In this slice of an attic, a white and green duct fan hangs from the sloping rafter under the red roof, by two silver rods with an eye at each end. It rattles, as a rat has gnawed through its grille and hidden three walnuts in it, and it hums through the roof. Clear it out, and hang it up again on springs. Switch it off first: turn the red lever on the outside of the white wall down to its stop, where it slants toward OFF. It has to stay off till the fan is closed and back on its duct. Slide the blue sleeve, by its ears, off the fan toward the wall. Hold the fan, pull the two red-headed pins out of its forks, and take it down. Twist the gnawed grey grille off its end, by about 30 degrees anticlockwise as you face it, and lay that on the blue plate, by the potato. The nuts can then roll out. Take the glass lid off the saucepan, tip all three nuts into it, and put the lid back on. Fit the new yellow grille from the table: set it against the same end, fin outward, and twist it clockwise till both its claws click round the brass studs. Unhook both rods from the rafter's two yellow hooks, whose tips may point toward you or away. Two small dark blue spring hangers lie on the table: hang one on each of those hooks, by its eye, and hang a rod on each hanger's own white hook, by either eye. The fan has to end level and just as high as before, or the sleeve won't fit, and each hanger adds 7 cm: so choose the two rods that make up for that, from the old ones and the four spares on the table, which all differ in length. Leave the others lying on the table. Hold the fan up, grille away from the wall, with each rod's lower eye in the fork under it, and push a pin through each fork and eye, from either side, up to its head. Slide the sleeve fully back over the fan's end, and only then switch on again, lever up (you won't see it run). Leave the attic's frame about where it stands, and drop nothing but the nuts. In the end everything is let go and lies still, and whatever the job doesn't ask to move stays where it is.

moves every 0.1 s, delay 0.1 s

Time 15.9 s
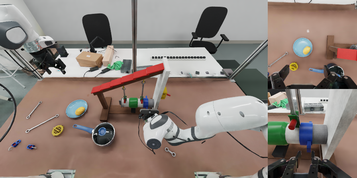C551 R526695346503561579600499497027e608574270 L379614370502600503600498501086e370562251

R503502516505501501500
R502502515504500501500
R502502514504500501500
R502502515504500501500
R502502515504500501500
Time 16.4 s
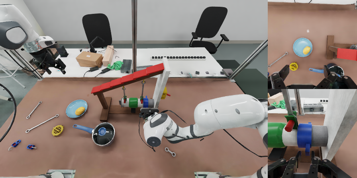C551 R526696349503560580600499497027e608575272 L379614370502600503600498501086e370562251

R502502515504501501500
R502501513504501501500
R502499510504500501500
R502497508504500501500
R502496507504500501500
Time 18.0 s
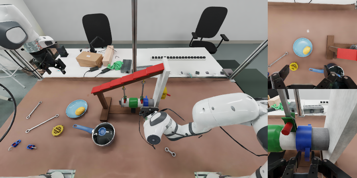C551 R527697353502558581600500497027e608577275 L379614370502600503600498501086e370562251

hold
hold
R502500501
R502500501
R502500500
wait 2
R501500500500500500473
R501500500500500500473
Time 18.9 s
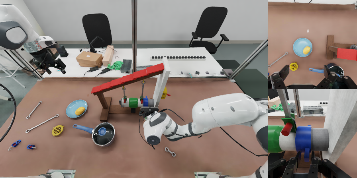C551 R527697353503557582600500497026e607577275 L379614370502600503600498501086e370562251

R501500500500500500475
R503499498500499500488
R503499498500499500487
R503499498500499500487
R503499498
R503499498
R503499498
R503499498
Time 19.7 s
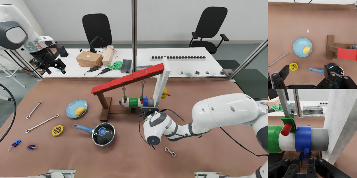C551 R527697353503557582600500497012e607577275 L379614370502600503600498501086e370562251

R509499498
R514499498
R520499498
R525499498
R527499498
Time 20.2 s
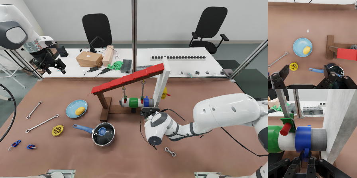C551 R528697353502557582600500497012e608576274 L379614370502600503600498501086e370562251

R528499498
R527499498
R527499498
R527499498
R529499498
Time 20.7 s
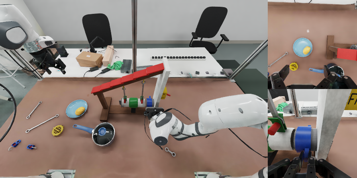C551 R535697353501557582600501499012e611573271 L379614370502600503600498501086e370562251

R529499498499503499490
R529499498499504498490
R524499498499504498490
R520499498500504498490
R517499498500504498490
R516499498500504498490
R513499498500504498490
R510499498500504498490
R507499498500504498490
R504499498500504498490
R504499498500504498490
R504499498500504498490
R504499498500504498490
R504499498500504498490
R504499498500504498490
R504499498500504498490
R504499498500504498490
R504499498500504498490
R504499498500504498490
R504499498500504498490
R504499498500504498490
R504499498500504498490
R504499498500504498490
R504499498500504498490
R504499498500504498521 L512507495502500500495
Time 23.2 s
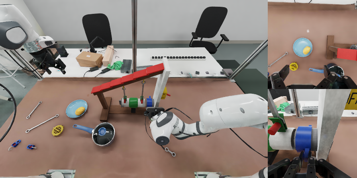C551 R535697353499557582600502500012e611573271 L379614370502600503600498501086e370562251

R504499498500504498521 L525514491505500500495
R504499498500504498521 L527515489505500500495
R503498498499504498512 L534518483506500500492
R506499500499504498500 L536518478507499500492
R505498502499502498500 L538520476508499500493
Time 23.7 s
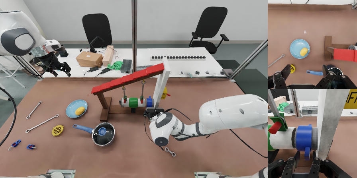C551 R534697352500557582600502498033e611573271 L387619370502600506600498499077e371561247

R505498503 L528515478507498500500
R505498503 L529516478507498500493
R505498503 L530517479508498500493
R505498503 L535520479509498501493
R505498503 L527516481507499501500
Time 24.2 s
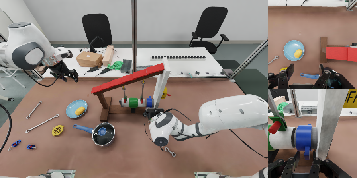C551 R535697351501557582600501498033e611573270 L399626364502599514600498499066e372560237

R504493497 L527516480507499501492
R504488491 L527516480507499501492
R503483485 L531518480509498501493
R502484487 L524514483507498501500
R492480485504499500507 L525516483507498502494
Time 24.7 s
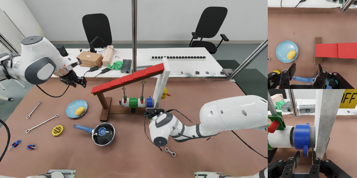C551 R536696350504559581600500496033e611572269 L412633359503598521600497498058e373560231

R482477484505498500507 L526516484508499502493
R473475483506498501506 L530518484509499502494
R475480486505498501500 L522514487508499502500
R467486491507498501511 L523515487508499502495
R459493497508498501511 L525515490509498502495
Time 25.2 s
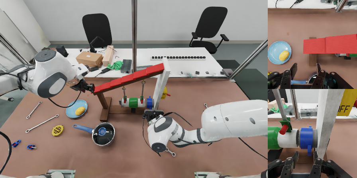C551 R533691345505555584600499495041e609570265 L424640354504596528600497497052e374560227

R449498500509498502510 L531518491510498502495
R453505500506498503500 L523514491508499502500
R449516502506498503509 L526515493508499502500
R447523505507498504509 L527516497508499502500
R443526507508498504509 L533519500509499502500
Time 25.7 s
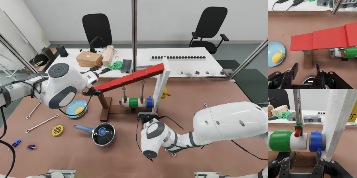C551 R523687344506546589600496495056e603574267 L435646351503593536600498497047e375560226

R451524506506498504500 L527517501507499501500
R452528505506498504500 L530520504506499500494
R453530506508497505500 L531522508507499500494
R451532506509497505500 L536524510508499501495
R459528504507497505500 L529520509506500500500
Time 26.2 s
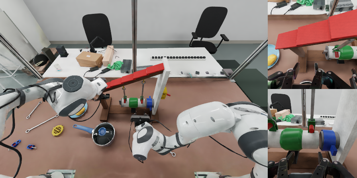C551 R511694345506538592600496495061e593584275 L447652350502590544600499498041e378560228

R462529505506498504500 L532521509505500500500
R465527508506498504500 L534520511506500499500
R466526510506498504500 L540520513508500499500
R470522508505497505500 L535516512506500499500
R475519511504497505500 L538517512505500498495
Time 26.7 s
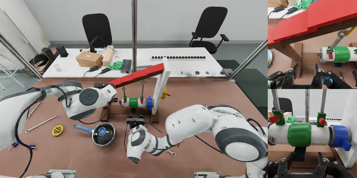C551 R504702347507532594600496494061e585594279 L458660350501586551600501497041e381561237

R479515513503497505500 L540518513505500498495
R482512517503497504500 L544521514507500498495
R483510513502497504500 L536517511504500498500
R483511510502497504500 L535519511503499499500
R482512507501496504500 L531517512504499500500
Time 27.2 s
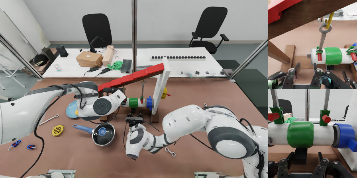C551 R503704351507530595600496493061e583599281 L470666351502582557600500496036e384563249

R482512506501496504500 L530515512505499500500
R482512505501496504500 L528514509504499500500
R482512504500496504500 L520514511
R482511503500496504500 L513512513
R482511502500495504500 L508511515
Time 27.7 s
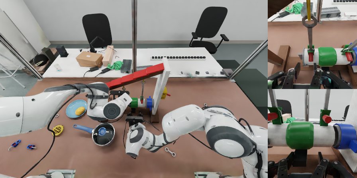C551 R503704353508529595600497493061e583599281 L478672353502580560600500496036e387566258

R482511501500495503500 L505509515
R482511501500495503500 L505509514
R483511501500495503500 L505508512
R483511501500495503500 L506508512
R483511501500495503500 L506507511
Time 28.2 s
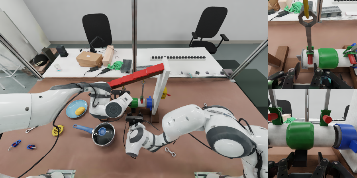C551 R503704353508529595600497493061e583600281 L479676356502580560600500496036e388568263

R483511501500495503500 L505505509
R482511501500495503500 L505503507
R485511501500497503500 L505501506
R490508501500498503500 L505500506
R492505501500499503500 L505499506
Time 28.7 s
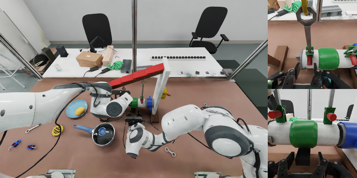C551 R501706354505530595600497496061e582601282 L479677357502580560600500496036e388569264

R493502500501499503500 L504500506
R493501500 L504500506
R493502499 L504500505
R493502499 L504500505
R493502499 L504500505
R493502500 L504500506
R493501500 L504500506
R495502500 L504501505
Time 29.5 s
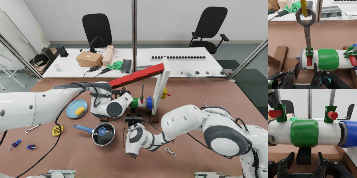C551 R500707354504529595600499496061e582602282 L479677357502580560600500496036e388569264

R496501500 L503501504
R496501500 L502501504
R496501500 L502501504
R496501500 L502500503
R496501500 L503500503
R496501500 L503500503
R497501499 L503500503
R498501499 L503500503
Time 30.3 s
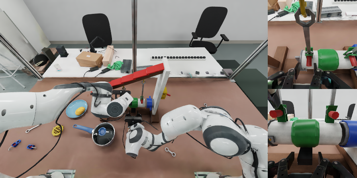C551 R499707354504529596600500496061e582602282 L480677357502580560600500496036e388570265

L502500503
L502501503
L502501502
L501501502
L501501502
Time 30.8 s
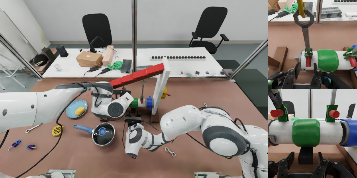C551 R499707354503529596600500496061e581603282 L480677358502579561600500497036e389570265

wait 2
R500501504
R500502508
R500504511
R500505513
R500506514
R499506514
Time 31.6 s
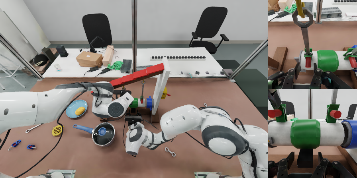C551 R499708357503528596600500497061e581603283 L480677358502579561600500497036e389570266

R499505510
R500504509
R500504508
R500504508
R501504510499499500500
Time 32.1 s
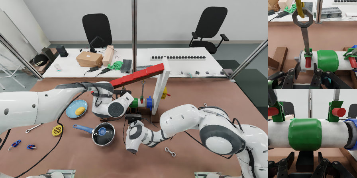C551 R499709360503528596600501496061e581605284 L480677358502579561600500497036e389570266

R501504511
R501504510
R502504508
R501503505
R501503503
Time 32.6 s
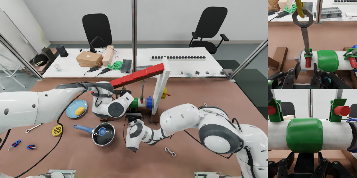C551 R499709363502528596600501497061e581606284 L480677358502579561600500497036e389570266

R501502502
R501502502
R501502502
R501502502
R501502502
R501502502
R502502501
R501501501
hold
